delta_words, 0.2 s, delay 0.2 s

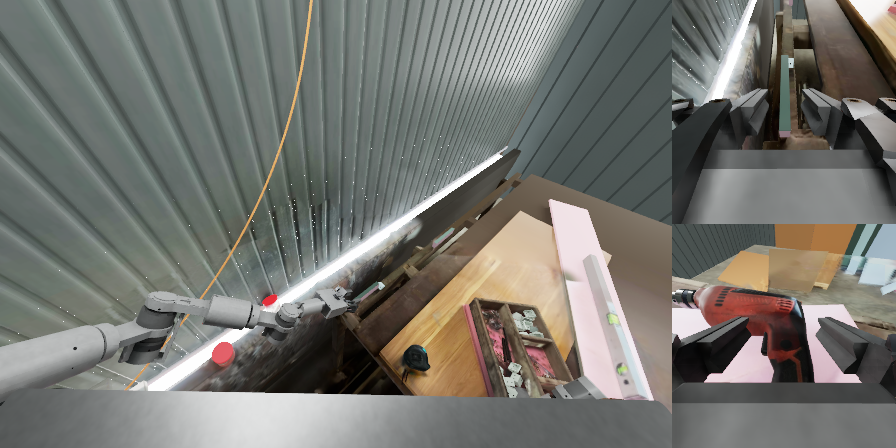R 734 815 -78, 72 52 -46, -54 -1 -84, 72. L 76 850 464, 59 64 49, 64 -1 -77, 39. Base. Camera 907, 1 69 72, 100 -1 0

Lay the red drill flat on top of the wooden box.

R right 1 down 13 near 3 open 2 L right 0 tipaway 0 open 2 B500500500
